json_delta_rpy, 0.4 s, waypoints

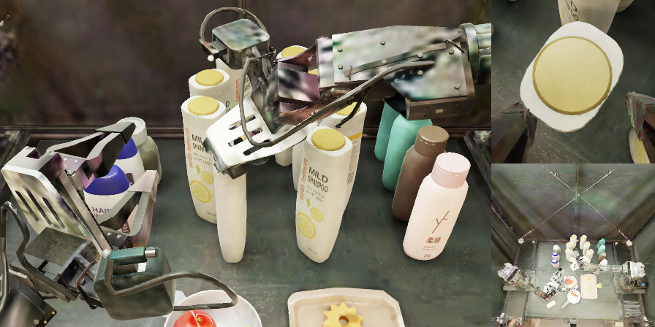R 141 3 200, 47 37 -80, 63 -78 1, 52. L 37 98 286, 89 -46 6, 4 20 98, 52. Camera -303 -12 577, 75 2 -66, 1 -100 -1

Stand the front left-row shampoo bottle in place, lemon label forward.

{"right": {"position": {"x": -39.8, "y": -28.0, "z": 36.9}, "rotation": {"roll": -2.1, "pitch": 0.1, "yaw": 12.3}}, "left": {"position": {"x": -0.1, "y": -0.1, "z": 0.0}}}
